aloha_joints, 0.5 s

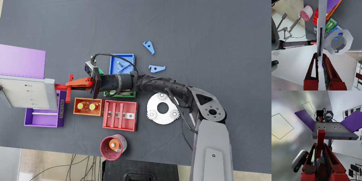R joints 6 164 -98 116 -60 -33, 366 68 268, -17 77 61, -47 48 -74, 12. L joints -49 111 -66 -49 62 -152, 363 233 355, -8 -80 -59, 88 22 -43, 12. Camera 297 -210 676, 13 19 -97, 1 -98 -19
[-0.860, 1.932, -1.158, -0.856, 1.090, -2.647, 0.14, 0.100, 2.856, -1.706, 2.032, -1.052, -0.569, 0.14]

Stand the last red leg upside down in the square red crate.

[-0.859, 1.934, -1.159, -0.857, 1.094, -2.643, 0.00, 0.084, 2.831, -1.711, 2.012, -1.087, -0.563, 0.00]
